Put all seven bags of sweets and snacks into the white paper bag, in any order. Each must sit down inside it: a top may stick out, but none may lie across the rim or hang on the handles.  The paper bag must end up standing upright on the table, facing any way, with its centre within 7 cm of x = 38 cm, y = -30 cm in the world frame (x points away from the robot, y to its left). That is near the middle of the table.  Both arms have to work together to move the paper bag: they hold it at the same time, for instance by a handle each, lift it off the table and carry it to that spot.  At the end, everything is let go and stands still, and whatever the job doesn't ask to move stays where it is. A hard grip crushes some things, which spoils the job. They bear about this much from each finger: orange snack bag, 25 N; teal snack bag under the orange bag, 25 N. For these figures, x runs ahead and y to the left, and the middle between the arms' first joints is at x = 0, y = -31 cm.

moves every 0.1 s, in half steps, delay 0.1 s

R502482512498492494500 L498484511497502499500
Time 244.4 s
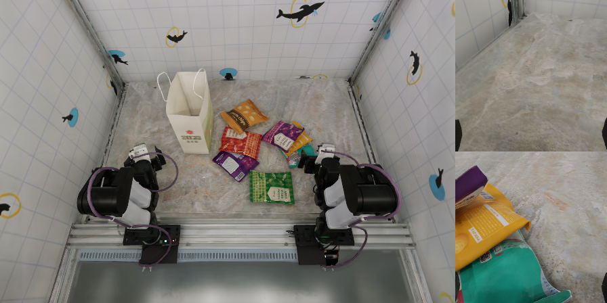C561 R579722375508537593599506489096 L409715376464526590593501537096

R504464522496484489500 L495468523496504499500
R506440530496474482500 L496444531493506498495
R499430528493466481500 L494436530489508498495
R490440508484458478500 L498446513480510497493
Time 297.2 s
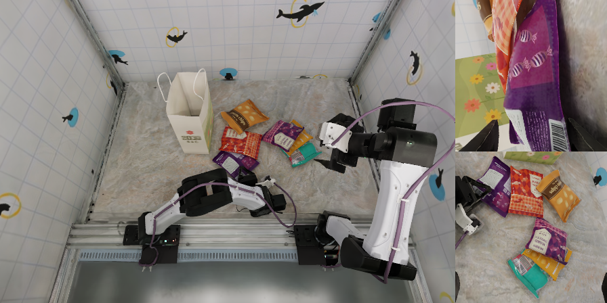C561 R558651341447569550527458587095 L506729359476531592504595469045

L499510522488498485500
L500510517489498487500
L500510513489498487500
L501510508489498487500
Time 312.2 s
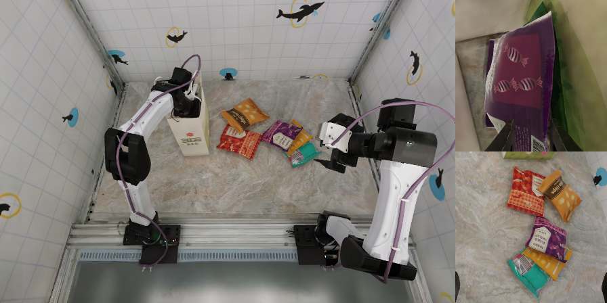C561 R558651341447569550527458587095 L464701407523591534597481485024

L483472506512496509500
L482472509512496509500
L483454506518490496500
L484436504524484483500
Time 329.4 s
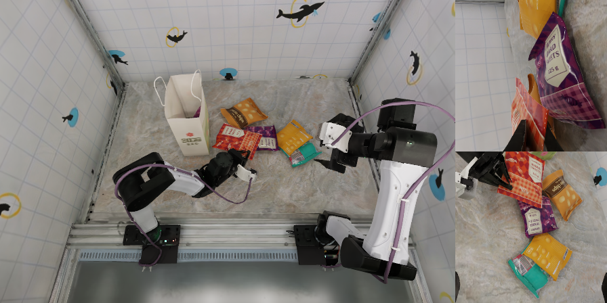C561 R558651341447569550527458587095 L515702367565529570486596474008

L503364490482468473493
L494380494477466478493
L487390492474466482493
L482388492474466482493
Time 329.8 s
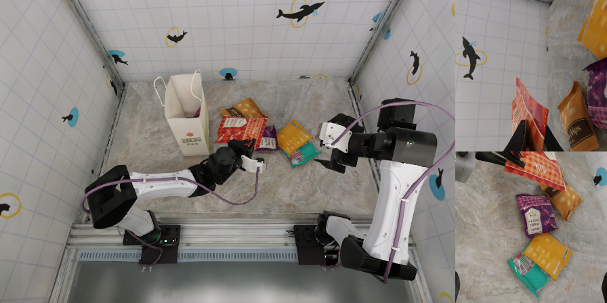C561 R558651341447569550527458587095 L517676364561519577510595469008

L475384494476468481493
L467382497476468481493
L455382499475468484493
L447384500472468482493
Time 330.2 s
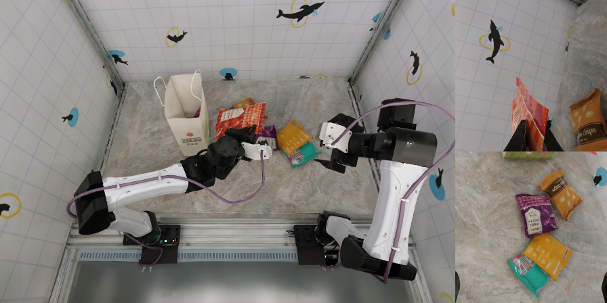C561 R558651341447569550527458587095 L515652363553516583530589464008

L425394504470468483493
L407408508469468484493
L384430514465466485493
L368446522461466486493
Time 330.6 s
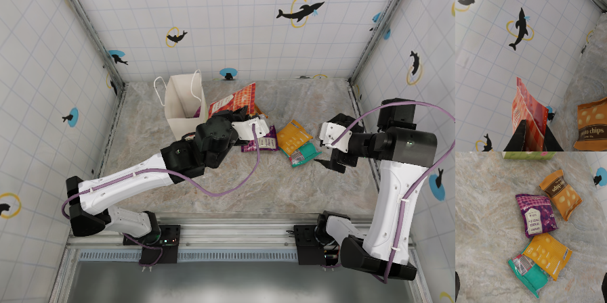C561 R558651341447569550527458587095 L505630362546516587548578460008

L368470528462468490493
L381488524464474494493
L403502514466482495493
L434512507470490498493
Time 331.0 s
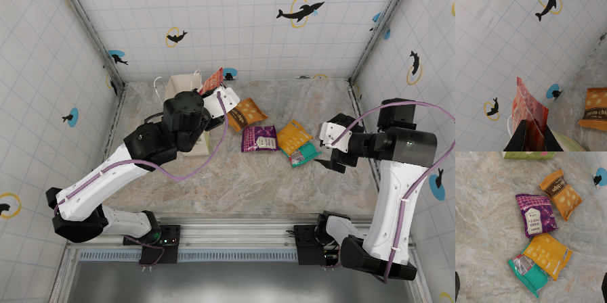C561 R558651341447569550527458587095 L485621368532523592563567461008

L438510510469490496493
L431504514469488492493
L423498521468486488493
L434508541463484486493
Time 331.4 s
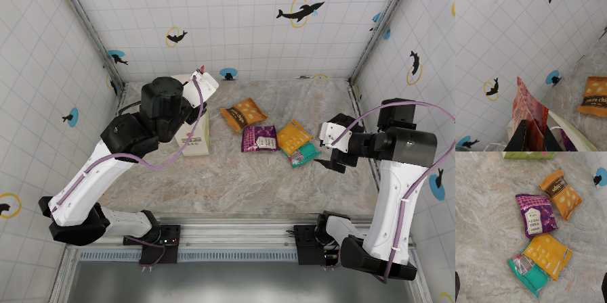C561 R558651341447569550527458587095 L473616371527529592572558461008

L452520556455484482493
L475542573451486482493
L490562578449488482493
L500568559455492487493
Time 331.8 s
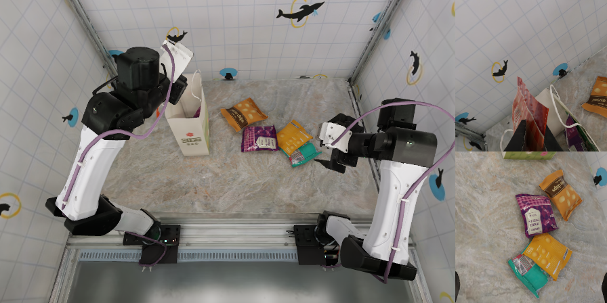C561 R558651341447569550527458587095 L464613382520538591583543464008

L499568558457492488493
L495566561460492485493
L491554552467492486493
L491568557466490489493
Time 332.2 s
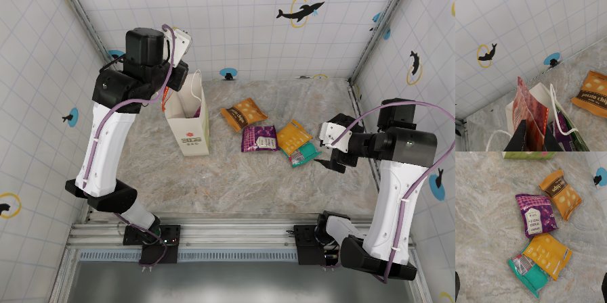C561 R558651341447569550527458587095 L462618393517548586588532465008

L493574558464490488493
L495564546469492490493
L492578550466490489493
L489590546462490490493
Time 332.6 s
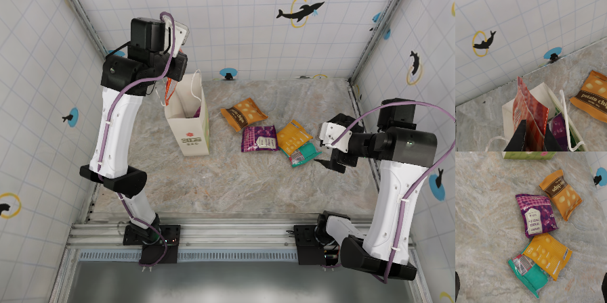C561 R558651341447569550527458587095 L461624401516555582591524467008

L490576538467492491493
L488588538465490491493
L489600534461488493493
L492586524466490493493
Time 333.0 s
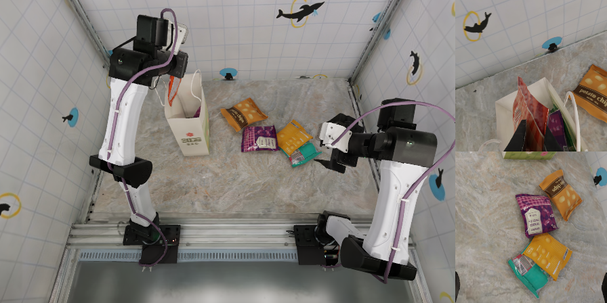C561 R558651341447569550527458587095 L459632408514562577594516470008

L490596525462490495493
L487608522458488496493
L488590513464490496493
L485602512461490497493
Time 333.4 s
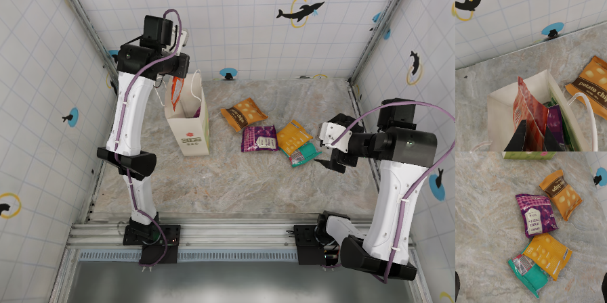C561 R558651341447569550527458587095 L458641413512569571596511473008

L487610511459488498493
L487626517455486499493
L487642522451486499493
L486640516453488500493
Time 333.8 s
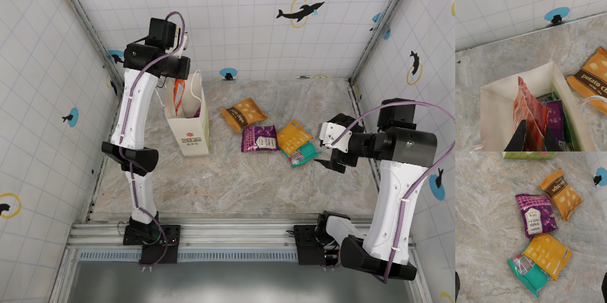C561 R558651341447569550527458587095 L457652416509576564597507477007

L484628510455488499493
L485612501460490500493
L489606500464490500493
L489608493465492502493
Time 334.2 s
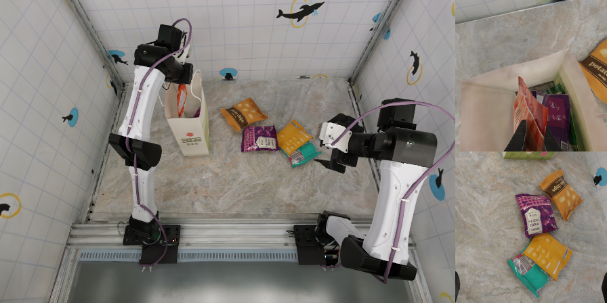C561 R558651341447569550527458587095 L456663419507583555598505481007

L491612493468492501494
L492608495475492502494
L492592495484492502493
L492544495495494498493
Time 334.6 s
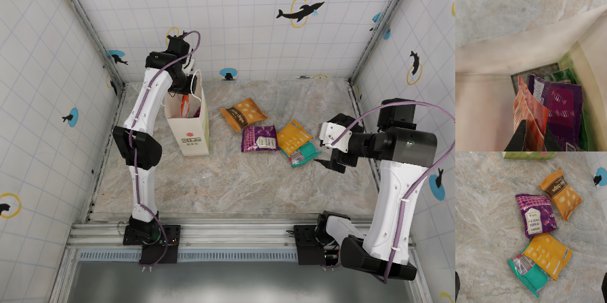C561 R558651341447569550527458587095 L456684419502591542598506482007

L495516493505496496494
L495508491508496497494
L495518485
L492518490502496499494
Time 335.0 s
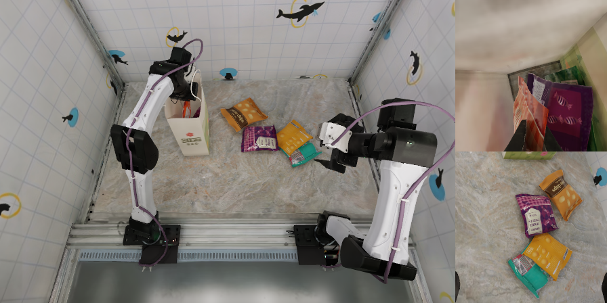C561 R558651341447569550527458587095 L456687419504589545598505483007

L490522491
L490520489501498502494
L489516487
L489514487501498502494
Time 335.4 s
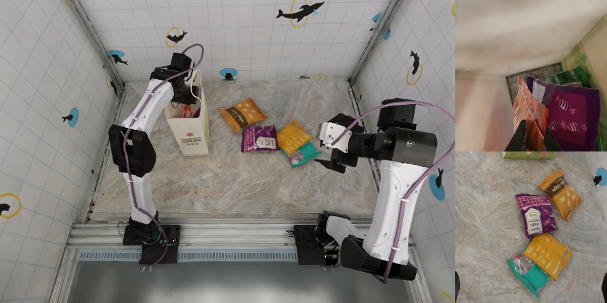C561 R558651341447569550527458587095 L456691419504588547598505483007

L491512488503498503494
L491516486
L493512488
L494506489
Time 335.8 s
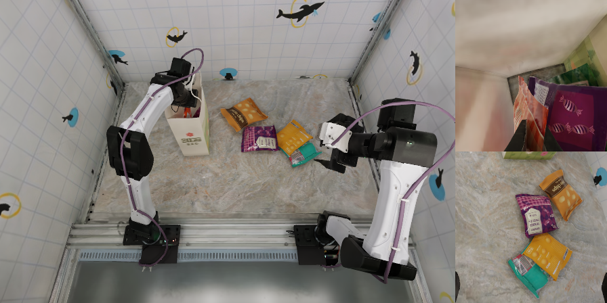C561 R558651341447569550527458587095 L455693418503587550599506484007

L495504487
L496504484
L496504482494502502494
L496504482494502502494
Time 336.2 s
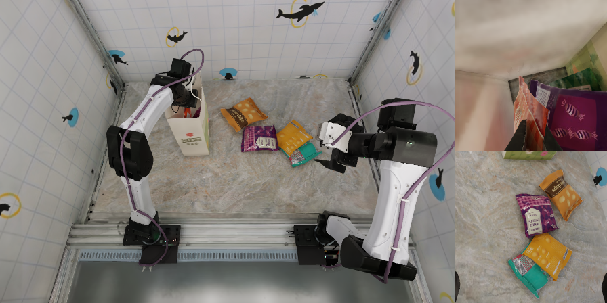C561 R558651341447569550527458587095 L455693419503586551599506484007

L496504484494502502494
L498504488
L498506488494500502494
L498506488494500502494
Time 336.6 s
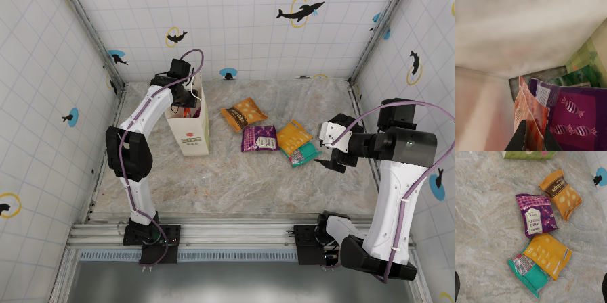C561 R558651341447569550527458587095 L455693418503586551599506484007

L498506490
L499504492
L498502494
hold
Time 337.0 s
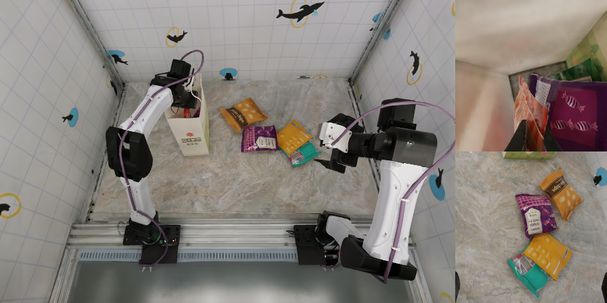C561 R558651341447569550527458587095 L455694417502587549599506484007

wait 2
L499500498500500500517
L499500498500500500517
L499500498500500500512
L500506500
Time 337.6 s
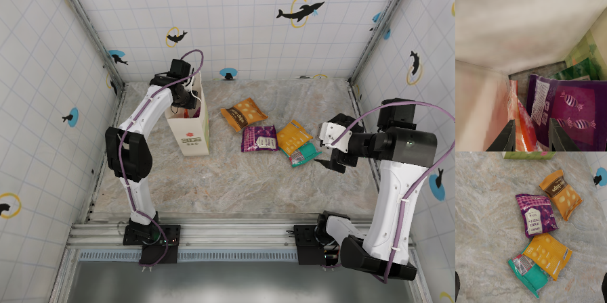C561 R558651341447569550527458587095 L455692417503586550599506484023

L500512500
L500512500
L509490501490502489500
L518468502483504476500
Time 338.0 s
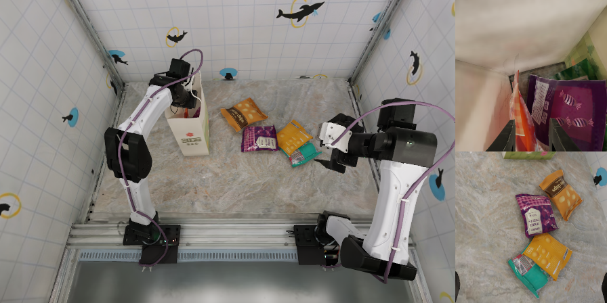C561 R558651341447569550527458587095 L455692416503587550599506484023

L526446512481506466500
L533448520479510461500
L522464509478508463500
L518472498478510468500
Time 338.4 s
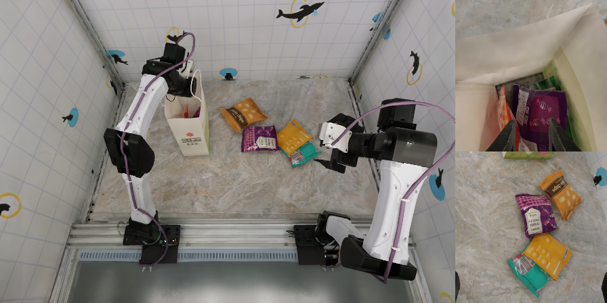C561 R558651341447569550527458587095 L459677420518585549597491479023

L517468483482508473500
L518456479487508477500
L512452468491504480500
L511448464491502482500
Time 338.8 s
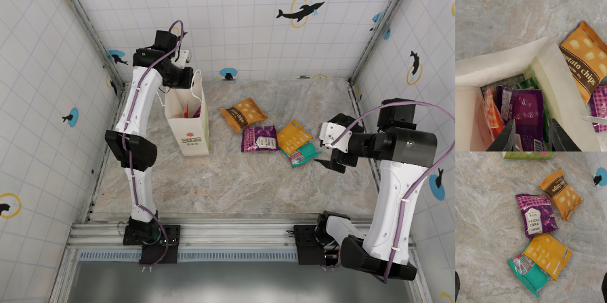C561 R558651341447569550527458587095 L461666417528583548595482476023

L501446457494500483500
L494436453498498484500
L485442448497494486500
L477422442506490487500
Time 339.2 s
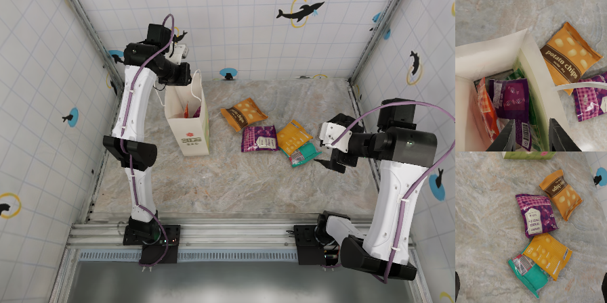C561 R558651341447569550527458587095 L461659411531583545594478476023

L473408437514486491500
L473408436516484496500
L474432435512480504500
L478460438509474512500
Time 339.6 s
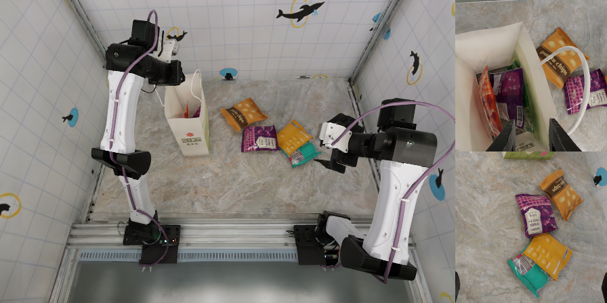C561 R558651341447569550527458587095 L457644400530578555595478479023

L488484436506472517500
L492492441509470518500
L490490459512470517500
L487486492514474510500
